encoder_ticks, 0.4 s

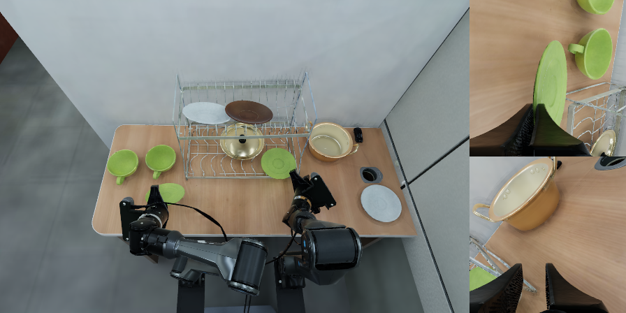R joints 1 78 -7 42 -40 22, 274 -231 75, 78 -38 -50, -62 -55 -55, 23. L joints 72 46 -23 -40 63 -5, 158 245 123, 62 5 -78, 78 6 62, 5. Camera -141 29 936, 51 -1 -86, 1 -100 1
2059,2939,1967,2522,1597,2295,23,2870,2577,1781,1599,2766,1993,5

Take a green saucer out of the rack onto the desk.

2336,2857,1940,2855,1670,2496,24,3066,2850,1861,1364,2644,2425,0
